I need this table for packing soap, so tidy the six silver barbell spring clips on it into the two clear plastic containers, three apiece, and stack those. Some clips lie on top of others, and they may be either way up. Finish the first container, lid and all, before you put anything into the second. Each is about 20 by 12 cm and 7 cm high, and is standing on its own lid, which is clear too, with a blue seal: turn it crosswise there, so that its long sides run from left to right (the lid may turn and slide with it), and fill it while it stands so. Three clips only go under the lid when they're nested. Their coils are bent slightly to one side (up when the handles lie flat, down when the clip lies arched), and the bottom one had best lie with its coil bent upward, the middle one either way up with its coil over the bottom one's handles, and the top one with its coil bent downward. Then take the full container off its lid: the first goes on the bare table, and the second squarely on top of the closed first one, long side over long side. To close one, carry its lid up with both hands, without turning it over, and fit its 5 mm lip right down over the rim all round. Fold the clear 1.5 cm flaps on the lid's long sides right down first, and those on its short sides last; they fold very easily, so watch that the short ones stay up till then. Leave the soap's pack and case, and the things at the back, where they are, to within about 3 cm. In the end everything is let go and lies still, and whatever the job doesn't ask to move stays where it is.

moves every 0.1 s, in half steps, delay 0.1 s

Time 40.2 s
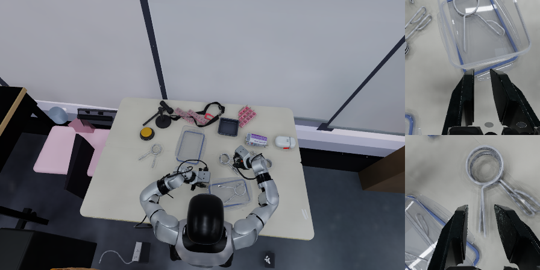C560 R542774368447580528567518572029e568733313 L506769337567574491485502401018e442743315

L483500498496500493500
L484500500496498493500
L484500500497498495500
L487498499
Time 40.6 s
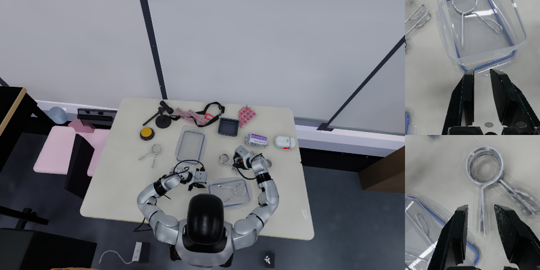C560 R542774368447580528567518572029e568733313 L504769337569571490485501401018e440744313

L492496500
L496496499
L496498499
hold
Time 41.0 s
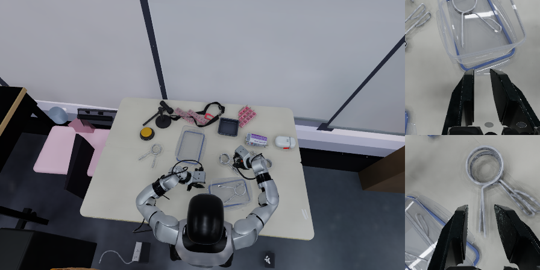C560 R541774368447580528567518572029e568733313 L503769337570571490485500401018e439744312

hold
hold
hold
hold
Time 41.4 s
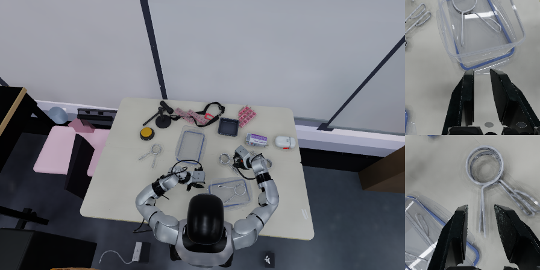C560 R541774368447580528567518572029e568733313 L503769336570570490485500401018e439744312

hold
R491518504499500496500
R485534508497500495500
R485540512496500493500
R496526509497502495500
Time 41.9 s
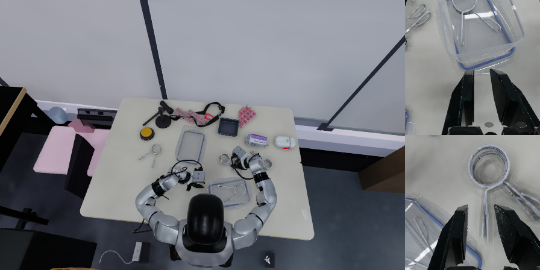C560 R539778369448581526566519572029e566734315 L503769336570570489485500401018e439744312

R500522506
R501522504
R497524505
R499524502
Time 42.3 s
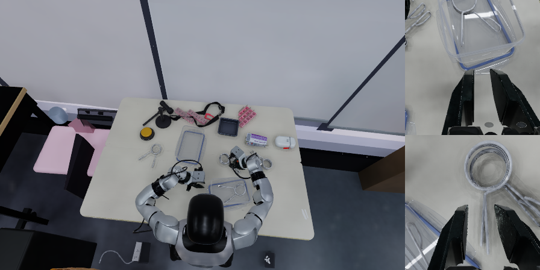C560 R538781370449582526567519572029e564735316 L502769336570570490485500401018e439744312

R500518502
R500518500
R500520500
R498522500
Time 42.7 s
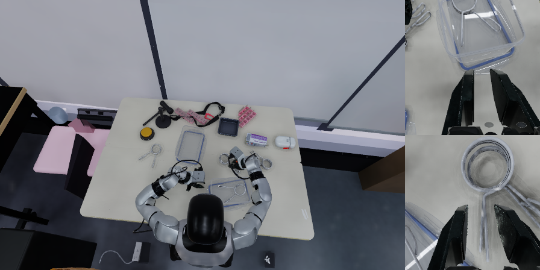C560 R537784371449582526567519572029e562736316 L502769336570570489485500401018e439744312

R502516500
R504512499
R504508499
R503508497499500496470
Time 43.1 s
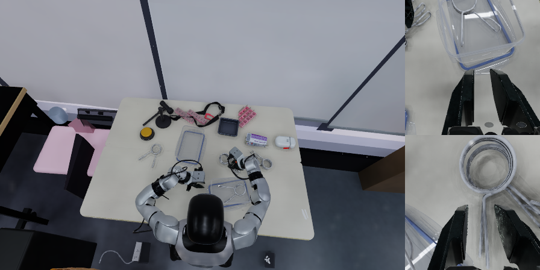C560 R537785371449582526567519572029e561737317 L502769336570570489485500401018e439744312

R501506498500500498470
R501504498500500498483
R501504498
R501504498
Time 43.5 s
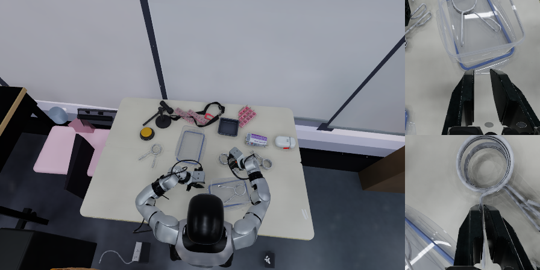C560 R537786371450582526567518572005e561737317 L502769336570570489485500401018e439744312

R501504498
R501504498
R501502498
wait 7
R500478498
R500452498
R498430500
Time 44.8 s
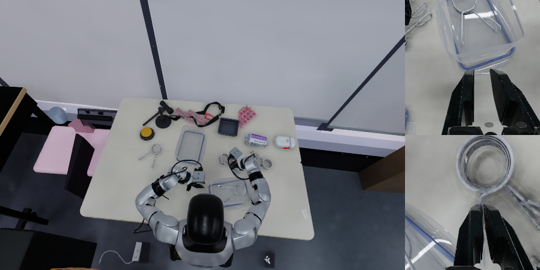C560 R538785370452584525568518571005e562737317 L502769336570570489485500401018e439744312

R488412509505496505496
R488436509505498505496
R489464507505498503496
R489480507505498503496
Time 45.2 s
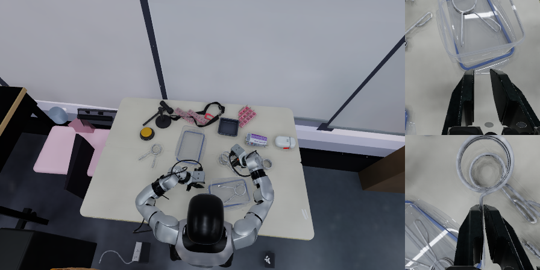C560 R538776370452584525569518570005e564732317 L502769336570570489485500401018e439744312

R492480510507498504496
R493480512507498504496
R493480512507498504496
R492482510505498503496
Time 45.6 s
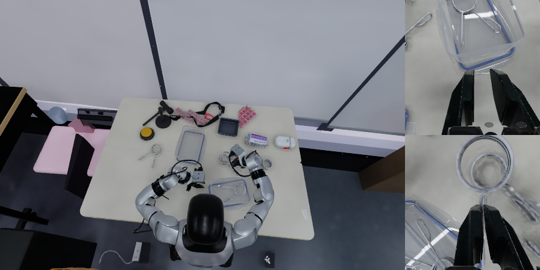C560 R538776370452584525568518571005e564732317 L502769336570570489485500401018e439744312

R495488505
R497494503
hold
hold
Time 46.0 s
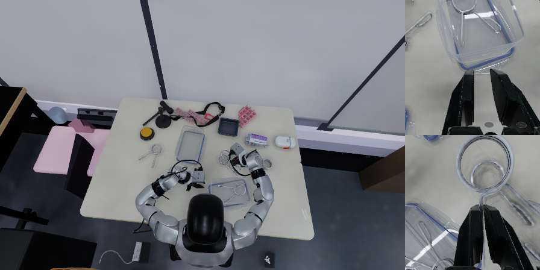C560 R537774371451583526568518571005e564731317 L502769336570570489485500401018e439744312

hold
R496476462497488497496
R493450423494474491496
R489452402491468490496
R485472401489470490496
R486484406489472490496
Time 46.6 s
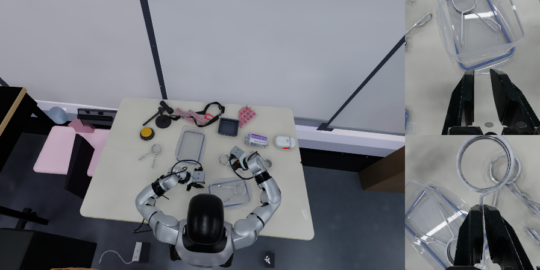C560 R537766360452586518559517579005e570727313 L502769336570570489485500401018e439744312

R492492436492484494496
R494498437493484496496
R494504429492482494496
R498504420494480491496
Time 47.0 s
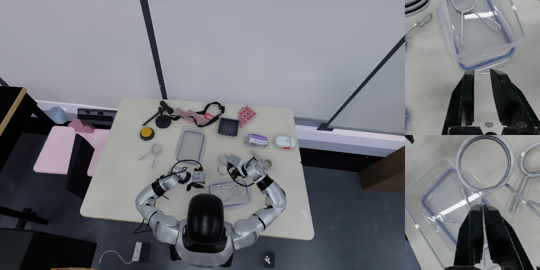C560 R535764348453588508549518586005e574725309 L502769336570570489485500401018e439744312

R495504439496484493496
R498508451497488495496
R500512459497490495496
R502514460497492495496
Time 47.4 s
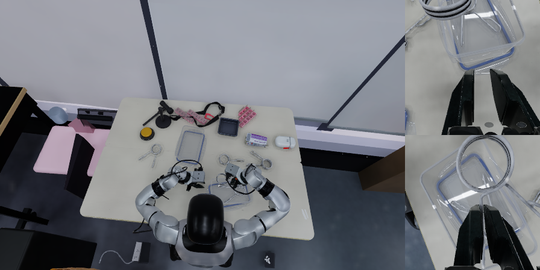C560 R534764337456590501539518590005e576725306 L502769336570570489485500401018e439744312

R502512467497492495496e511490485
R503510472497496497496e509486487
R502512475497496497496
R500514475495496497496
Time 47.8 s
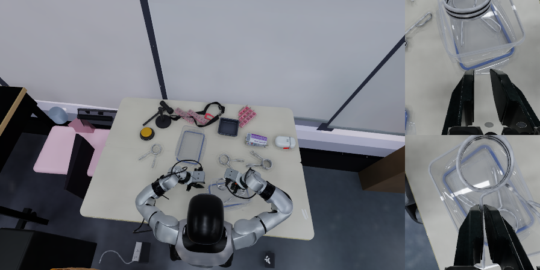C560 R534765332458591499535517592005e578723303 L502769336570570489485500401018e439744312

R502512477495496497496
R505512480
R505512480497498497496
R503508489e504492493
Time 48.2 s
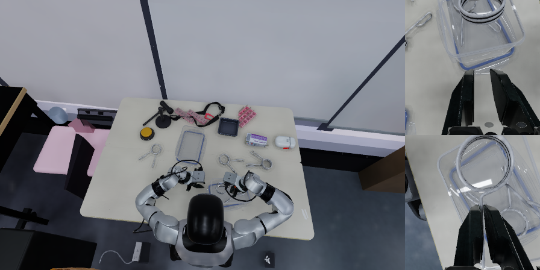C560 R533766328459591496532518593005e578723303 L502769336570570489485500401018e439744312

R504506493e503490495
R505506495
R505510495496502499496
R505508497
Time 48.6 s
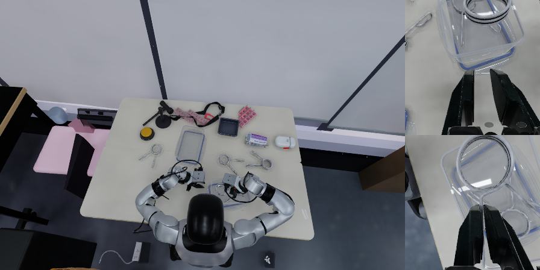C560 R533766327460591496531518594005e578722302 L502769336570570489485500401018e439744312

R506508499
R506506499
R504504499
hold
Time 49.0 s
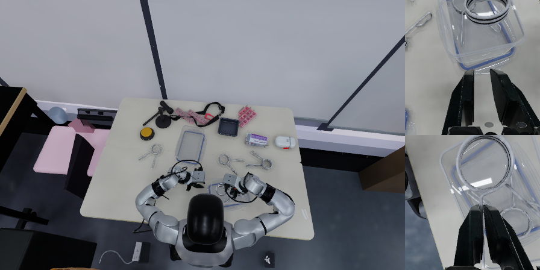C560 R533767327460592496531518593005e579722302 L502769336570570489485500401018e439744312

hold
hold
hold
R498516499495502495496
R496534499489504490496
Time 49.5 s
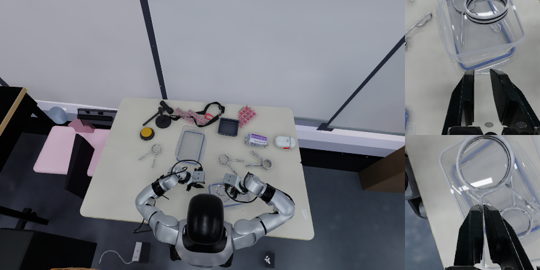C560 R533767327460592495532519593005e578723302 L502769336570570489485500401018e439744312

R498546500491504490496
R504546501496504493496
R505538503
R499528504e501500498
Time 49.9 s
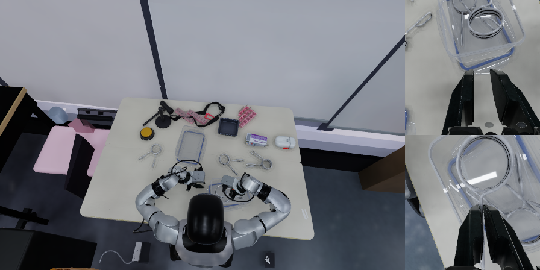C560 R533775326464593491535523591005e577726305 L502769336570570489485500401018e439744312

R497522505e502496500
R498520500
R498518499
R498516499
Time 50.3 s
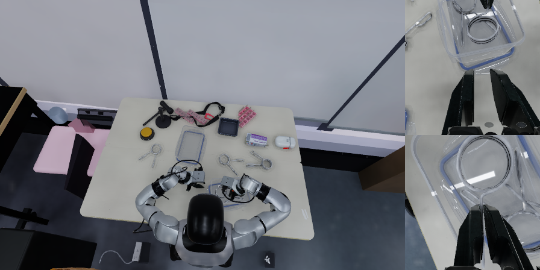C560 R533779327465593492535522591005e577727304 L502769336570570489485500401018e439744312

R498516500
R499516502
R499510504
R497504503502498501514
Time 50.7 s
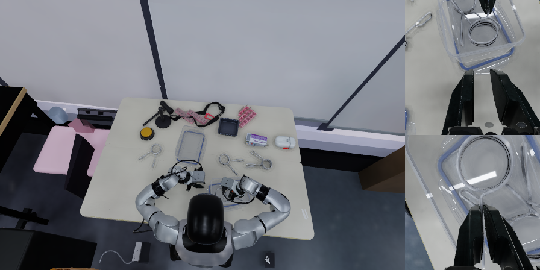C560 R534782327464593491535522591005e577728304 L502769336570570489485500401018e439744312

R497502503502498501514
R498500500502498500511
hold
hold
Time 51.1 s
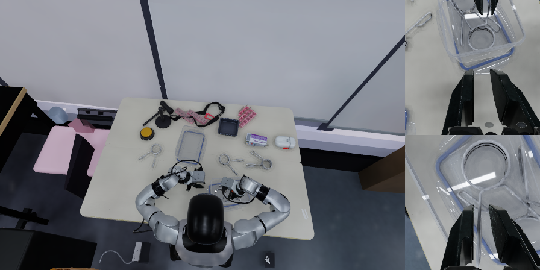C560 R533782327464593492535522591017e577728304 L502769336570570489485500401018e439744312

hold
hold
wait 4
R500484500 L476500519500488498500
R498470500 L451500535500474498500
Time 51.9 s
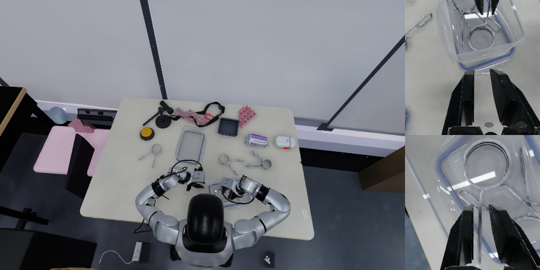C560 R533782327465593492534520592017e577728304 L502769337570570490487500401018e438744311

R498464500 L443498543500470498500
R502456500 L443494545500468498500
R507448502499502502500 L440496548500466498500
R507450504500504500500 L442496546500468498500
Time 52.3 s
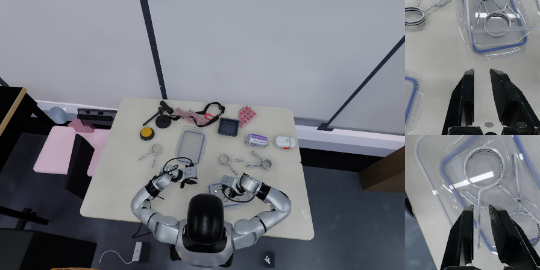C560 R534775328465594493534519592017e577725305 L492770343571571501503499400018e434743307

R522464521507508496500 L443496545501470498500
R538476542513510493500 L440496546502468500500
R550484557518512489500 L439496544500468500500
R556490564519514487506 L460496531500478498500
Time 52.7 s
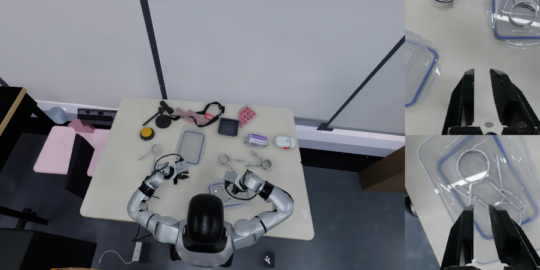C560 R538769333468595500538513592017e577720304 L482770351569571514522499402018e431742304

R560494565519514487506 L481496515500490498500
R562494567521514486500 L495498505
R563496569523514486500
R563496569523514484500
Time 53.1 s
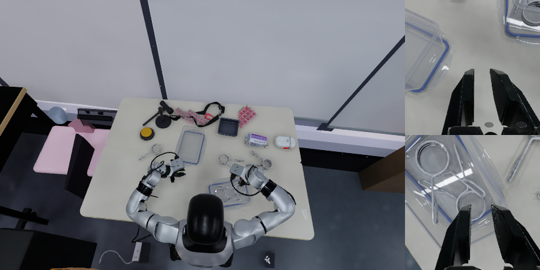C560 R547768343476596513545499589022e578718303 L478769353568570519528498404018e431741304

R563496569523514484500
R561498571523514484505
R561500571523512484505
R563500571523512484500
